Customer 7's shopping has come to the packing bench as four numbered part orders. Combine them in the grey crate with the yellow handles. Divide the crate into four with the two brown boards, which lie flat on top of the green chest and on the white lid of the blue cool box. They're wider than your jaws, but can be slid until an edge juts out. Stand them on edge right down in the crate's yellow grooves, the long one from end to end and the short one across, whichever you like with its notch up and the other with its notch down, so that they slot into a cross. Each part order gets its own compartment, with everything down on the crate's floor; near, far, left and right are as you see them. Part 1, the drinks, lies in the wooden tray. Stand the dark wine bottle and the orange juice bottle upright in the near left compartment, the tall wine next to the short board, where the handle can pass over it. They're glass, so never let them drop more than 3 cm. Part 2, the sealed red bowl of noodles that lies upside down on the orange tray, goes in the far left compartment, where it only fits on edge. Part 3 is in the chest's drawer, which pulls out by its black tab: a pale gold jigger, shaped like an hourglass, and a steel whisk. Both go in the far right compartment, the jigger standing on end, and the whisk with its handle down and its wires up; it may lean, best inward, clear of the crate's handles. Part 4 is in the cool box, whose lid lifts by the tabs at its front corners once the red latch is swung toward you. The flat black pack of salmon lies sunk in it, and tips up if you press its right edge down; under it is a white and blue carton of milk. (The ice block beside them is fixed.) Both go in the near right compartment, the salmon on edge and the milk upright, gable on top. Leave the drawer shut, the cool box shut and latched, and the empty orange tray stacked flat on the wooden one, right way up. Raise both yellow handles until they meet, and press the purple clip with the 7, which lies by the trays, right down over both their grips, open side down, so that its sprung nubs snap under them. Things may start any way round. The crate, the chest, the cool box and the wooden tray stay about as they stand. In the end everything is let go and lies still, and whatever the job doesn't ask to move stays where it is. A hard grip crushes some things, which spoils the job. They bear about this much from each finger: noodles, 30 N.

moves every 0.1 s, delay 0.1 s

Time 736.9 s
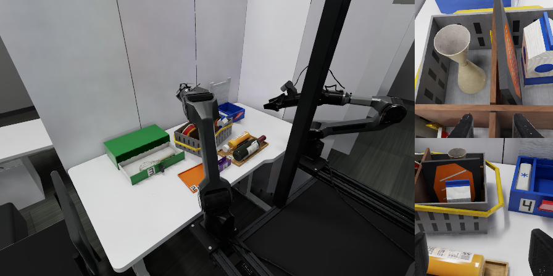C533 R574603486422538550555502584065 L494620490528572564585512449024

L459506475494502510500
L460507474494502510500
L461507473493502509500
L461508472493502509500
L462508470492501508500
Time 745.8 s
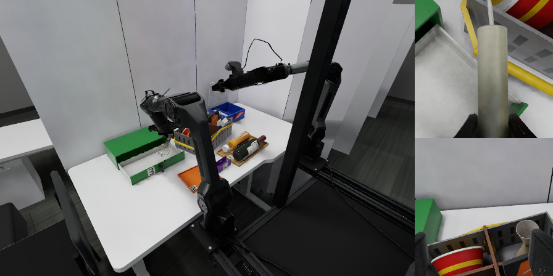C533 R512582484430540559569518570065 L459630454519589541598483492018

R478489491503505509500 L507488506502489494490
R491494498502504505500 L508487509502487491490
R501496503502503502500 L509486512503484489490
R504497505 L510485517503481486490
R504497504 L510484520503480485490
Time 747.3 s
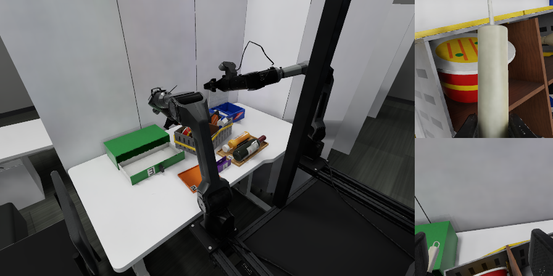C533 R505579480429531564571522567065 L472620472530573561554434552018

L509484520500483480490
L508484520500483480490
L508484519500484480490
L509484519500484480490
L509483518499484479490
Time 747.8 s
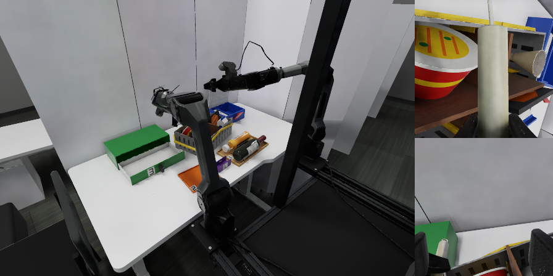C533 R505579480429531564571522567065 L476616479534566567521425563018

L509483518499485479490
L508483518499485478490
L508483518499486478490
L509483517499486478490
L509483516498486478490
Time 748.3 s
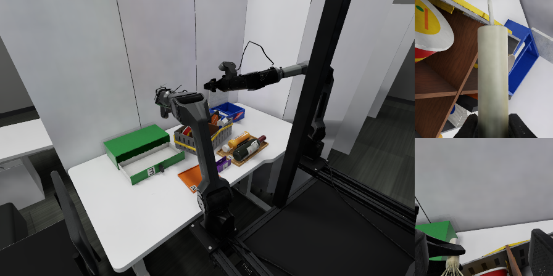C533 R505579480429531564571522567065 L480612486537558572486427566018

L509482516498487478490
L509482516498488478490
L505486511499491485490
L505487510499492486490
L504487510499493487490
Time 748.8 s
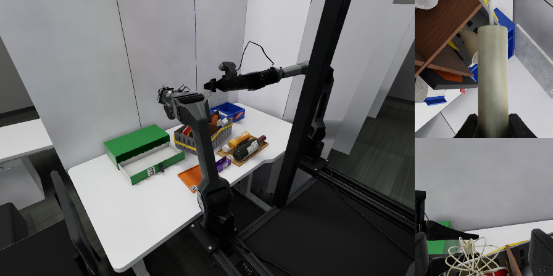C533 R505579480429531564571522567065 L483608491540551576456437565018

L505487510499493486490
L503488507500495490490
L503489507500495491490
L503489507500495491490
L504488508500495489490
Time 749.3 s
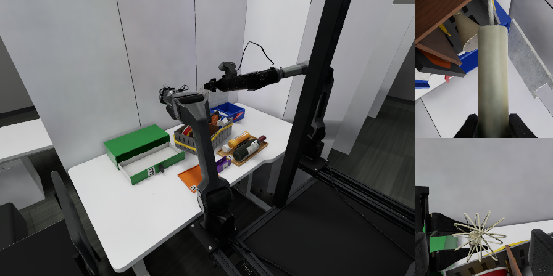C533 R505579480429531564571522567065 L485606493541547578443446562018

L504488508500495488490
L503489506500496492490
L501491504500497495490
L500492503
L499492502
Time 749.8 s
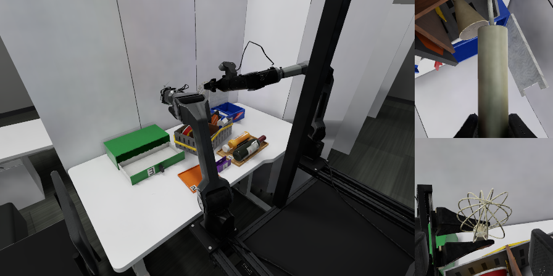C533 R505579480429531564571522567065 L486605495542544579434455560018

L499493502
L499493502
L499494501
L500496501
hold
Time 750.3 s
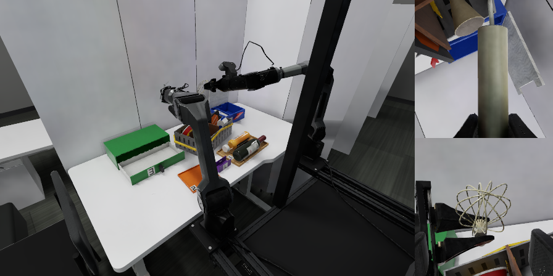C533 R505579480429531564571522567065 L486603496541543580433455559018

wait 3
R492505509
R485510516499500499500
R480512519
R482510514
R484508510
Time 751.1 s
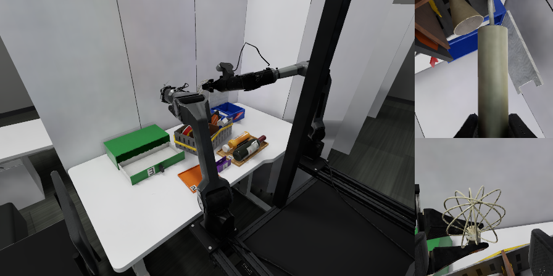C533 R502581485431532565572521566065 L486603496541543580433455559018

R485506510
R485505510
R486505509
R487505507
R488504506
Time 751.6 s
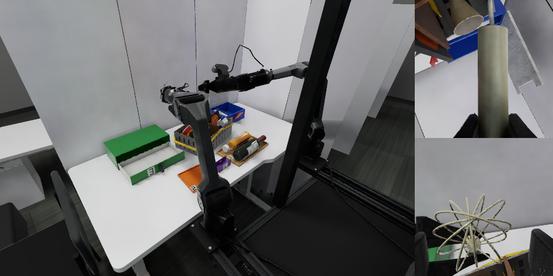C533 R498584489431533564572522566065 L486603496541543580433455559018

R489504506
R489503507
R490503506
R492502504
R494501502
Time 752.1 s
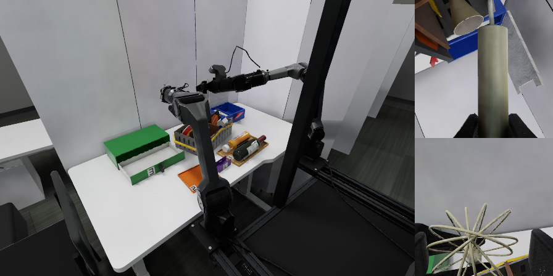C533 R495585491431533564572522566065 L486603496541543580433455559018

R495500501
R495500501
R497501501
R498501500
hold
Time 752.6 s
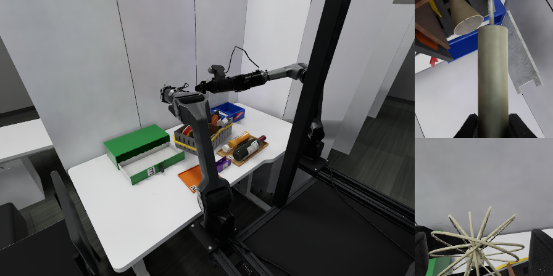C533 R494585491430533564571522567065 L486603496541543580433455559018

R500500500500499500460
R500500500500499500460
R500500500500500500460
R501500500500500500460
R501500500500500500460
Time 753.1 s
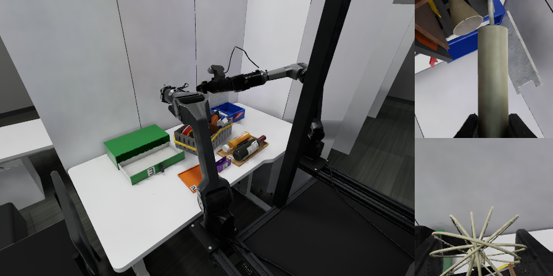C533 R494585491430533563571522567046 L486603496541543580433455559018

R501500500500500500460
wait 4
L500500500500500500517
L500500500500500500517
L500500500500500500514
hold
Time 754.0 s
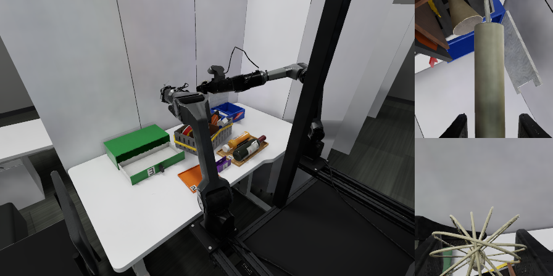C533 R494586491430533563571522567046 L486603496541543580433455559032

R500498500
R500498500
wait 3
R500501507500500496490 L493495487
R501505514501499492490 L486490475500500501500
R501508520501499489490 L481487465
R500509515500499491490 L483491471
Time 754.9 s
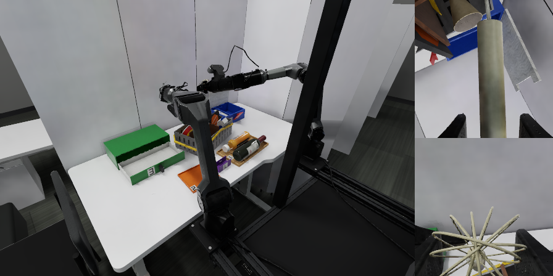C533 R494586494431535563571518568046 L484600492540543581433454558033

R499511516499498490490 L482505472497498506500
R498513518499497488490 L481518470495496510500
R497514519499496488490 L480523470494495512500
R497513521500494488490 L476528470493493515500
R496512522500492488490 L474531469492493517500
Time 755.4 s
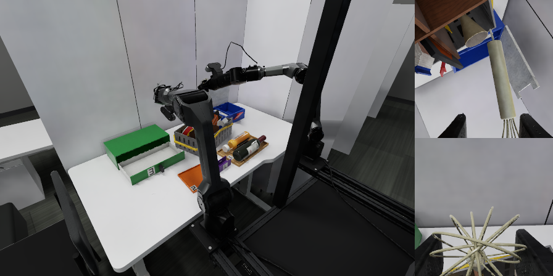C533 R495588503435545562571507570046 L479601481534549580435451558033

R495510520500492489490 L477529472493494516500
R495508512500494493490 L478531470493495517500
R496507503499497496490 L478532469492496518500
R496505499 L480530471492496517500
R495504497 L478531471492497518500
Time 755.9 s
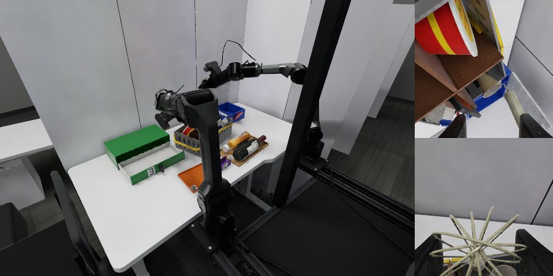C533 R495590510437551558567498574046 L472612470517561577442443558033

R496504498 L477533470491498519500
R496505498 L480528474492498517500
R497504498 L479529473492499518500
R498503498 L478531472491500520500
L482526477492501516500
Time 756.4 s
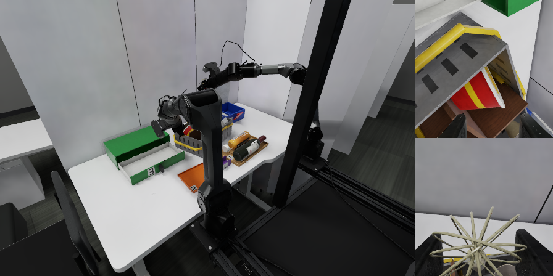C533 R494591509437552557567499574046 L466622460501571571454437563033

L480526475491502518500
L479528472490503520500
L478530468489504523500
L477530466488505524500
L479526467489506524500
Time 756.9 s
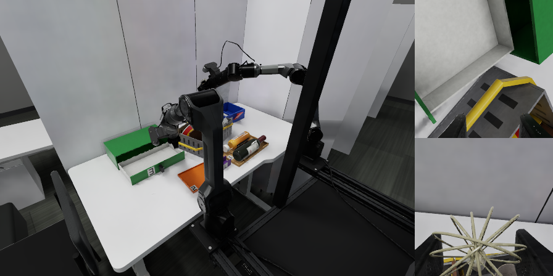C533 R494592509437552557567499575046 L460632450486577562472436572033

L480523468489507524500
L479518469490507525500
L478514471490507526500
L483514471489509525500
L490516470488512522500
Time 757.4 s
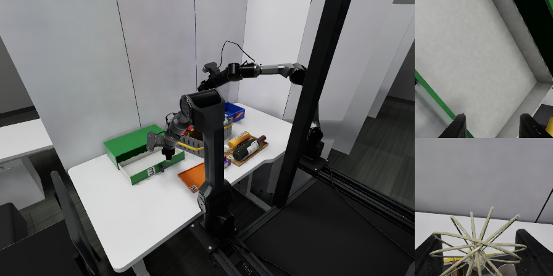C533 R494592509437552557567499575046 L453640438465577554502443582033

L494515472488513521500
L495513474489514521500
L495509477491513521500
L495507479491514521500
L496506482491515521500
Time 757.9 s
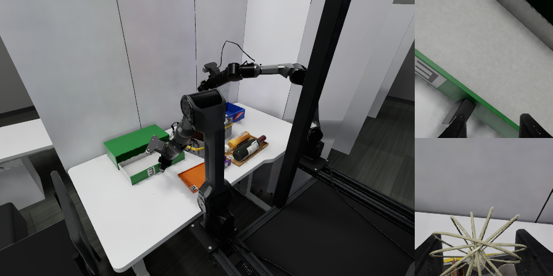C533 R494592509437552557567499575046 L452645429455574550528458586033

L496506484491515521500
L497507488491516521500
L497509491491516520500
L498512495491516518500
L498513498492515515500
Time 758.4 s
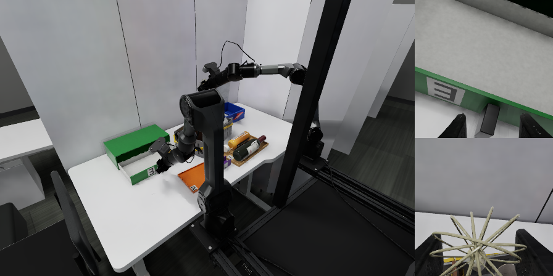C533 R494592509437552557567499575046 L451646425447566554555478581033

L499512499493512512500
L500512500494511511500
L502512500494511510500
L503512500495512510500
L503511499495510508500
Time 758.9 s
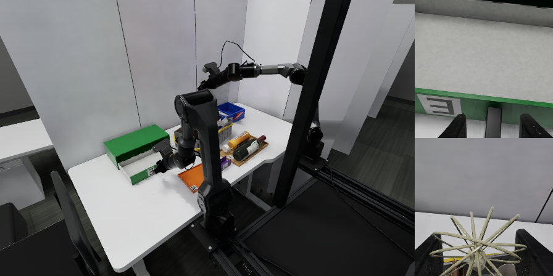C533 R494592509437552557567499575046 L451649426446561558570493571033

L502509498497506505500
L501507496497503502500
L501507495
L501507495
L501507495
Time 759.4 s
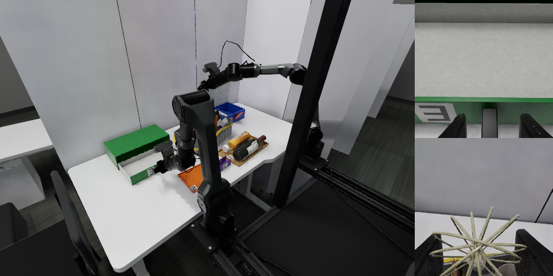C533 R494592509437552557567499575046 L451650427447559560574499567033

L501505496
L501503497
hold
hold
hold
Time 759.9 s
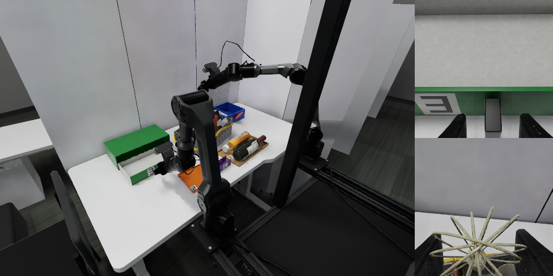C533 R494592509437552557567499575046 L451652426447560560575500566033

hold
R500515501
R499530501
R499529501
R498533501
R498536502
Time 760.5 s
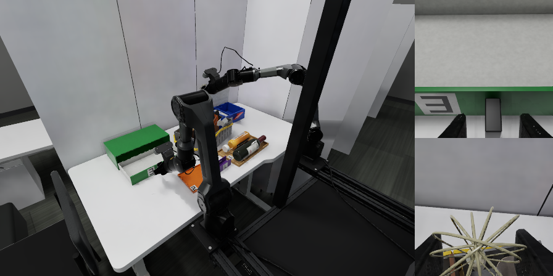C533 R494599509437553557567499574046 L451652426447560560575500566033

R499529502
R499533502
R499533502
R498530501
R498528502
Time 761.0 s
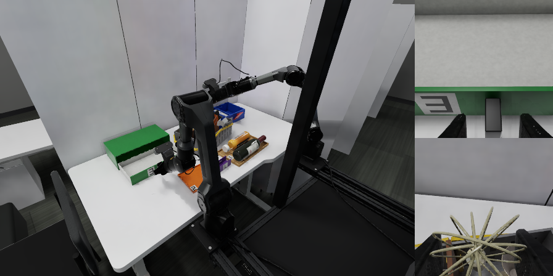C533 R494612509437552557567499575046 L451652426447560560575500566033

R498523503
R498520503
R499518504
R501512504
R501510505
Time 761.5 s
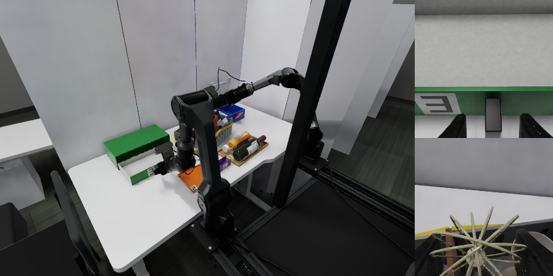C533 R492620508436552557566499575046 L451652426447560560575500566033

R501509505
R500510505
R500511506
R500511506
R500508505
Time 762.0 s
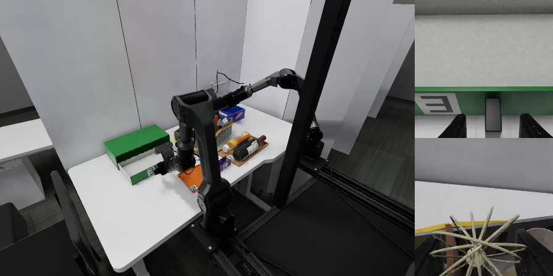C533 R491624509436552556565500576046 L451652426447560560575500566033

R501505505
R502505504
R502505504
R502505504
R502505504
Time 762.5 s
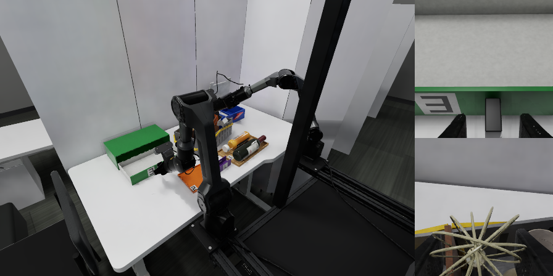C533 R491624509435551556565500576046 L451652426447560560575500566033

R502504503
R502504503
R502504502
R502504502
R501504501
R501504501
R501503501
R501503501
R501503501
R501503500
R501503500
R501502500
R501502501
R501502500
R501502500
R501502500
R501502500
R501502500
R501502500
hold
R501501500500500500523 L496512506501500500517
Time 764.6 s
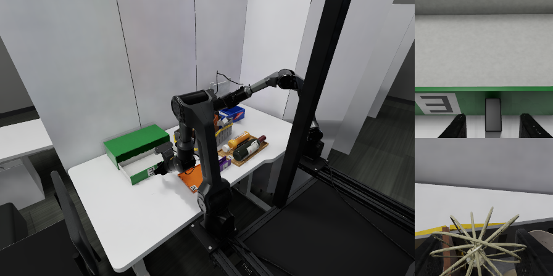C533 R491624510435551556566500575046 L451652426447560560575500566033

R501501500500500500523 L491524511501500500517
R501501500500500500520 L485519518501500500509
R497489499501500503500 L481506523
R500467494501500505500 L477497528
R505455489501500505500 L476497529
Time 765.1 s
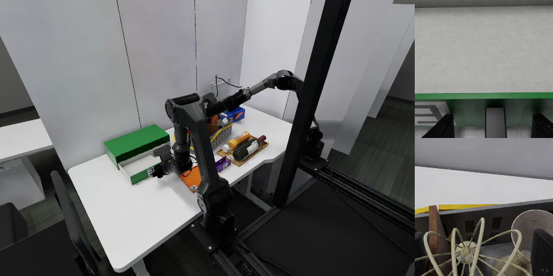C533 R493630510438555556566498575068 L447658430447561560575500566049

R510448485501500504500 L474497531
R511448483 L474497531
R512450484 L474497531
R511452485 L475497530
R506464489 L475497530
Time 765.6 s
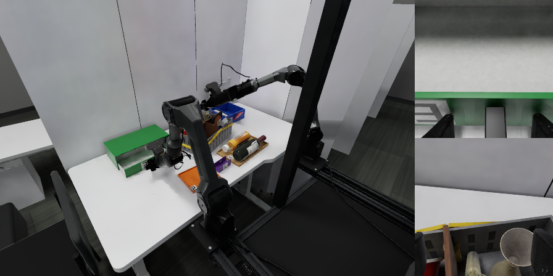C533 R497613507437553558567498575068 L437658442447561560574499567049

R502476492 L477497527500500501500
R499486495 L480497524
R498489496499498502500 L484496520
R498488496499498503500 L489496513
R497488496499499503500 L490496511
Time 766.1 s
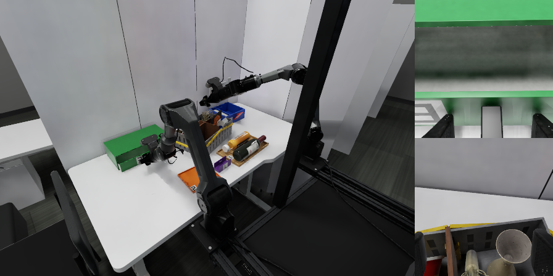C533 R498608505438553557567497575068 L430659451448561560575500566049

R497489497499499503500 L490496511
R498493498 L490496511
R499497498 L492496508
R499499499 L493496507
R499499499 L492496508
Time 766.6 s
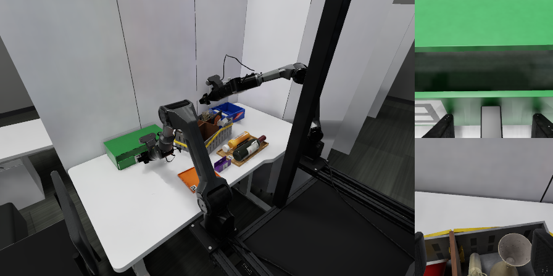C533 R498606505437552557566499575068 L427659454448561560575500566049

L491496509
L491495509
L493495507
L495496505
L496495504
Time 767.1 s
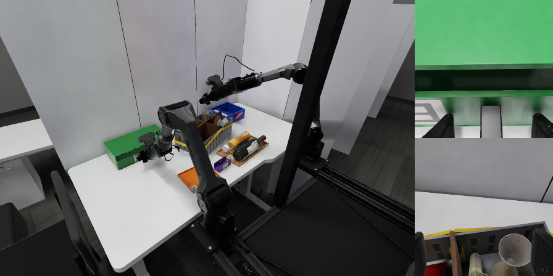C533 R498605505437553557566499575068 L426659455448561559575500566049

L496495504
L496494504
L496494504
L496494504
L496495504
